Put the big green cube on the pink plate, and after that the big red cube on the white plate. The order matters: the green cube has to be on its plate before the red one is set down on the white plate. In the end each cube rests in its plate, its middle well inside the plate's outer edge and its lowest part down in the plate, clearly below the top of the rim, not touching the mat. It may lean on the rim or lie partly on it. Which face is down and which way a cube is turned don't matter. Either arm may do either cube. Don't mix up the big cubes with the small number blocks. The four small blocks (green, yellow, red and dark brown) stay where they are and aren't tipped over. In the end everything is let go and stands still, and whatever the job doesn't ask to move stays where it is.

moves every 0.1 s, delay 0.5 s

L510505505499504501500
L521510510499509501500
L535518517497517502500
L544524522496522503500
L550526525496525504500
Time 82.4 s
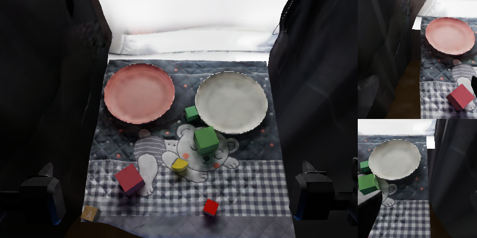C564 R561608284504567574600495499086 L439608284504564577600495498086

L552526525496526504500
L553526525496527504500
L552526525496526504500
L552526525496526504500
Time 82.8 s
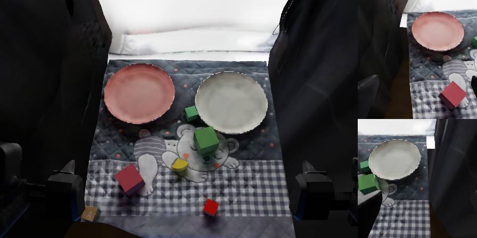C564 R561608284504567574600495499086 L452615289517567572598497479086

L552526525496526504500
L551529524496527504500
L549532524496527504500
L544535522496525503500
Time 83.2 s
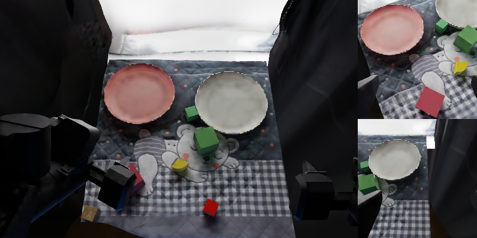C564 R561608284504567574600495499086 L474626298537573557584500446086

L540538520496522503500
L530533515498513502500
L521526510499505501500
L510513505
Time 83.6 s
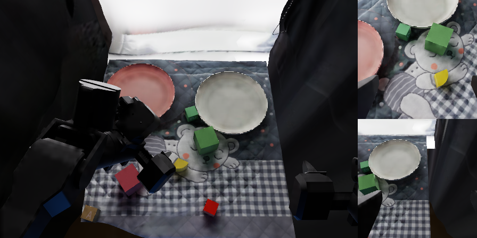C564 R561608284504567574600495499086 L495639306550578536559500419086

L503504503
hold
hold
hold
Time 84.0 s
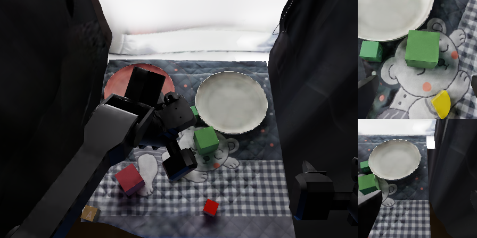C564 R561608284504567574600495499086 L508652311554581522541498409086

hold
hold
hold
hold
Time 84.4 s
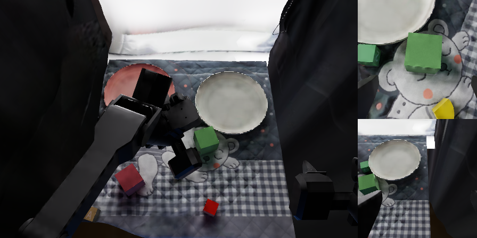C564 R561608284504567574600495499086 L509654312554581522541497409086

L508508503501501500489
L516517506500501500489
L523528509500501500500
L524533511
L518529508
L510521504
L506514503
L506512502
L503506502500500500460
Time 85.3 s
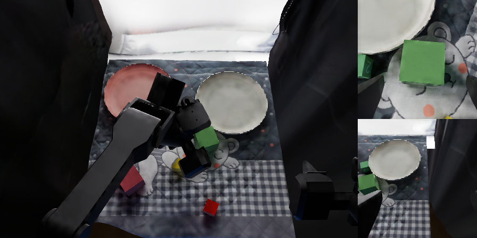C564 R561608284504567574600495499086 L516664315554581521539498408074

L501502500500501500460
L500498500500501500460
L500500500500500500460
L500500500500500500460
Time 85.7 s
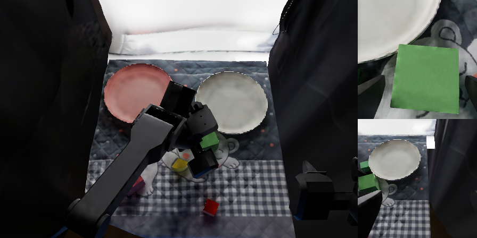C564 R561608284504567574600495499086 L520671316554581521540498408074

L501500500500500500460
L500494499
L500487500
L500475500
